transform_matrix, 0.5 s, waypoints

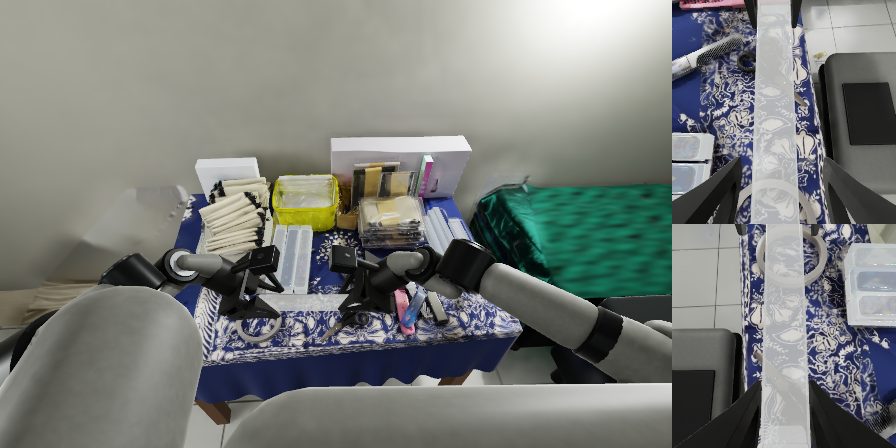R 398 43 102, 1 67 -74, 100 0 1, 29. L 394 171 107, -1 -70 -71, -100 3 -1, 51. Base. Camera 64 61 650, 70 -1 -72, -1 -100 0
right matrix: -0.004 1.000 0.007 0.398 0.741 -0.002 0.672 0.043 0.672 0.008 -0.741 0.102; gripper: 0.029
left matrix: -0.023 -1.000 -0.013 0.394 -0.710 0.026 -0.704 0.171 0.704 -0.007 -0.710 0.107; gripper: 0.051
base: 0.000 0.000 0.000

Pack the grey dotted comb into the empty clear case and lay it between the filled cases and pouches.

right matrix: -0.005 1.000 0.000 0.396 0.740 0.004 0.672 0.044 0.672 0.003 -0.741 0.101; gripper: 0.021
left matrix: -0.015 -1.000 -0.006 0.395 -0.709 0.014 -0.705 0.167 0.705 -0.007 -0.709 0.098; gripper: 0.009
